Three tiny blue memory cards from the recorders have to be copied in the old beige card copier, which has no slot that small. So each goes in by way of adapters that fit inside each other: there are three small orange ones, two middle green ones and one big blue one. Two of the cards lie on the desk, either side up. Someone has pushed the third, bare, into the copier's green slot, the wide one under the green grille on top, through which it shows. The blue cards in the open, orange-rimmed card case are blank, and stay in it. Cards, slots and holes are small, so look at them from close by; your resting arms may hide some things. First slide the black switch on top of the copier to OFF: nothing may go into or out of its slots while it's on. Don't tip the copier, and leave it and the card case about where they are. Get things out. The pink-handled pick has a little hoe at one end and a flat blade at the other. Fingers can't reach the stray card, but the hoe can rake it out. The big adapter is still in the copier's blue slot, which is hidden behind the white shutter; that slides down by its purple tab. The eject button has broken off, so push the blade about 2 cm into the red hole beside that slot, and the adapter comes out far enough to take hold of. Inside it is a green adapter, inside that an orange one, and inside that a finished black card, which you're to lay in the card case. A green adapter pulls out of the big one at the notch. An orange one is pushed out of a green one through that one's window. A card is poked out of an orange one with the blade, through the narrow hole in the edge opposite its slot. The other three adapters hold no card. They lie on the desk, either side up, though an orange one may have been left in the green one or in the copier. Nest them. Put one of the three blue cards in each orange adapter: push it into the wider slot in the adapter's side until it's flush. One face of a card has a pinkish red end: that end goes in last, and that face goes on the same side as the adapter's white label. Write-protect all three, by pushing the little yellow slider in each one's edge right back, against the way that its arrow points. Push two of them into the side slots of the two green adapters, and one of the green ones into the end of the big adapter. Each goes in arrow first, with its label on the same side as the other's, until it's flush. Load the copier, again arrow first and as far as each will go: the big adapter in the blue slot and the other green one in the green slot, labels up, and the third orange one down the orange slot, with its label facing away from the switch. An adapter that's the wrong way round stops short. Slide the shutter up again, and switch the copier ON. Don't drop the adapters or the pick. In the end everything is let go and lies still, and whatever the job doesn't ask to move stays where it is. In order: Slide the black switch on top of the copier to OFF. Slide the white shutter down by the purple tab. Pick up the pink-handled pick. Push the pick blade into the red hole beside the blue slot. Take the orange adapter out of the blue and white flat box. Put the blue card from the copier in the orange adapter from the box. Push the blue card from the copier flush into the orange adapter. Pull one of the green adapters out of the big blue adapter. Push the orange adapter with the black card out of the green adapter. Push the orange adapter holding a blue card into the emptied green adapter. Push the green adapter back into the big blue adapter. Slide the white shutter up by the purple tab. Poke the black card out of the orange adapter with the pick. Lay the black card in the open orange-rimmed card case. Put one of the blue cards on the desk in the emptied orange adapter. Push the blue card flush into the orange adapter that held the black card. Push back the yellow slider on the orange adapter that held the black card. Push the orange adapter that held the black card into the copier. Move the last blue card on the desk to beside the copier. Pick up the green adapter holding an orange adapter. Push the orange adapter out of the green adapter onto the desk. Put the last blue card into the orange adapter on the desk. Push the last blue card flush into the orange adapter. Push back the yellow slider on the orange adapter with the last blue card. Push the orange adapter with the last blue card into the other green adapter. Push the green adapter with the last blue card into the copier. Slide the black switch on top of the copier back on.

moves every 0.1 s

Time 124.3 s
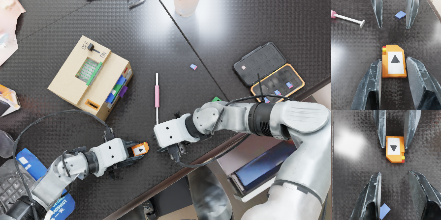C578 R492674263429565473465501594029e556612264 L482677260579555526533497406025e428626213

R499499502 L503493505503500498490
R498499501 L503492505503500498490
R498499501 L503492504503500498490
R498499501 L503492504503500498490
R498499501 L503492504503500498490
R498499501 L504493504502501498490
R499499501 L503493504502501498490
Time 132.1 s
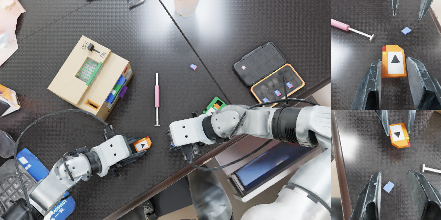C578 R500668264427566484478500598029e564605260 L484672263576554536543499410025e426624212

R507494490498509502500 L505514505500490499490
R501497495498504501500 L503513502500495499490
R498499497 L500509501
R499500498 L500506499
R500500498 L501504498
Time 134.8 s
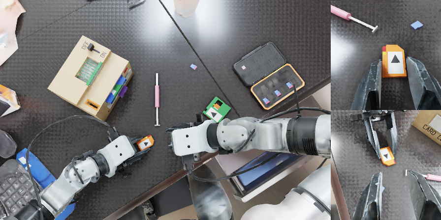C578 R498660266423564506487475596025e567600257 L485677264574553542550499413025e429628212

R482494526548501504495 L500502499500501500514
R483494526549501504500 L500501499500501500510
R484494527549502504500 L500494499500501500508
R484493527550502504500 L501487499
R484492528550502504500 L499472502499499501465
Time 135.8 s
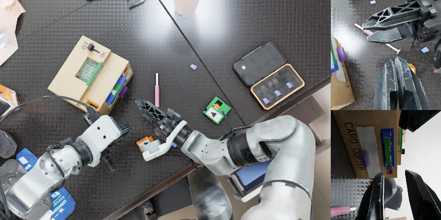C578 R482657286420504560500400508022e550624261 L479656272566558549559501419000e423614213

R480504518510501500500 L470467535494480504500
R482502515505500501500 L469481536494480504500
R490500510503500500500 L476498527496484503500
R495499506 L483505518498490502500
R499498503 L491504509500495500500
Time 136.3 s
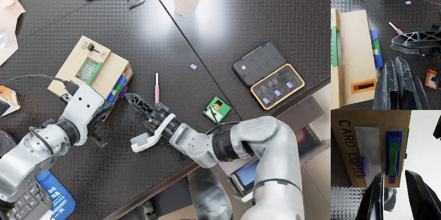C578 R476659291421500561500400500022e544627262 L469649283549565557576500435000e424609218

R498497502 L494501506
R498497502 L496498504
R498497502 L497497504
R498497501 L497497504
R498497501 L497497504
R498497501 L497497504
R498497501 L497497504
R498497501 L497497504
R499498501 L498497503
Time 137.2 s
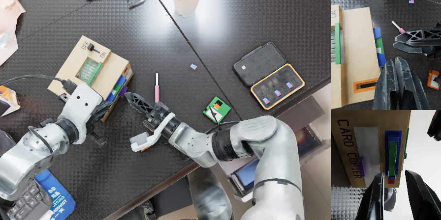C578 R475659291421500561500400500022e544627262 L468650284549565558577500436000e424609218

L499497503
L499497502
L499497502
L500497502
L500497502
L500497502
L500497502
L500497502
L500497502
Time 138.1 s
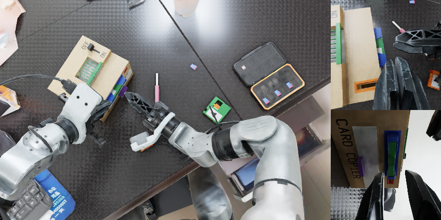C578 R475659291421500561500400499022e543627262 L468650284549565558577500436000e424609218

L500497502
L500498501
hold
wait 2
R494501503
R489502505
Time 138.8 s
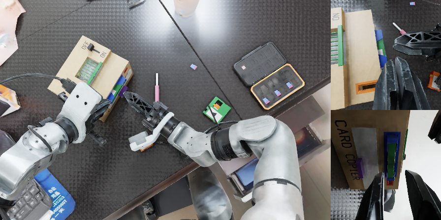C578 R475659291421499561500400499022e543627262 L468649285549565559577500436000e424609219

R488502507
R491503508
R493503508
R493502507
R497502506
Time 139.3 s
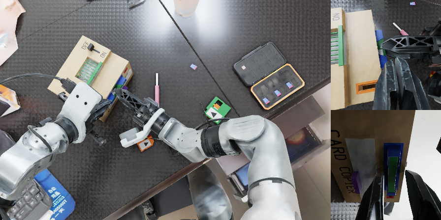C578 R469659293420498560500400498022e538628262 L468649285548565559577500436000e424609219

R499502504
R502502502
R501501501
R501501501499501500477
R501501502499501500477
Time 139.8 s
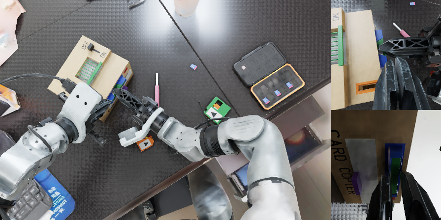C578 R469659294420499560500400499009e538628262 L468649285548565559577500436000e424609219

R501501502499501500490
R501500502500501500492
R501500501500501500492
R501500501500501500492
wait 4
R504500499
R507500497
R510500495 L502507504
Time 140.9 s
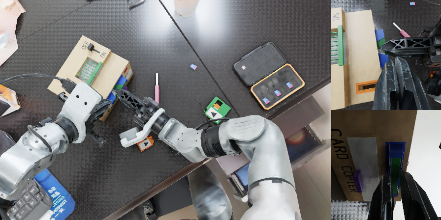C578 R470659293420500561500400500008e539628262 L468649285549565559577500436000e424609219

R511501495 L503513507500499501500
R510501495 L502521509
R509500495 L500526507
R507500497 L499525504
R504500498 L497522500
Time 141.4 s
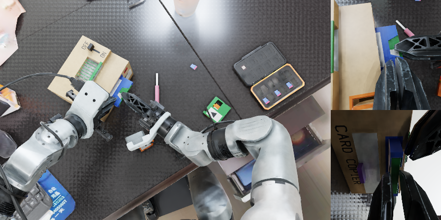C578 R473659292421500561500400500008e541627262 L469657288548564560578501437000e426614221

R502501499 L497519498
R502501499 L497518497
L497518496
L495517494497499502500
R505500498 L495517493496499503500
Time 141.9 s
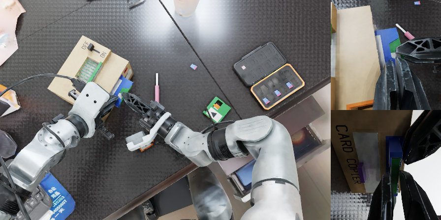C578 R473659291421500561500400500008e542627262 L470657289550560562577502436000e426615221

R508501496 L494517492495499503500
R511501495 L494517492495498503500
R511501494 L494516492495498503500
R512501494 L494516493495498503500
R512501494 L494517492494499503500
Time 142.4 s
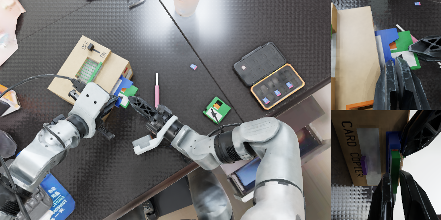C578 R477660289421499561501400500008e545627261 L470657289550560563577503436000e426616221

R512501494 L494517492494499503500
R511501494 L494516492495499503500
R511501494 L494516492495499503500
R510501495 L494516492495499503500
R507501497 L494517492494499503500
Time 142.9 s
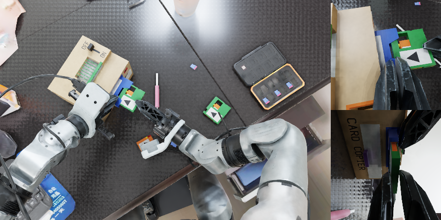C578 R481660287421499561501400500008e548627260 L470657289550560563577503436000e426616221

R504501498 L494517492494499503500
R503501499 L494517492494499503500
R503501499 L494516492494499503500
R502501499 L494516492494499503500
R502501499 L494516492494499503500
R502501499 L494516492495499503500
R502501499 L494516492495499503500
R502501500 L494516492495499503500
R502501499 L494517492494498503500
R502501500 L494517492494498503500
L494517492494498503500
L494517492494499502500
L494516492494499502500
L494516492494499502500
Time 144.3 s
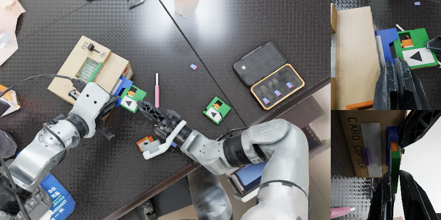C578 R482660287420499561500400499008e549626260 L470657289550560563577503436000e426615221

L494517492494498503500
L494516492495498503500
L494517492494498503500
R506501497 L494509492494498503500
R511501494 L494502491494499502500
R512500491500497498492 L494490490495499502500
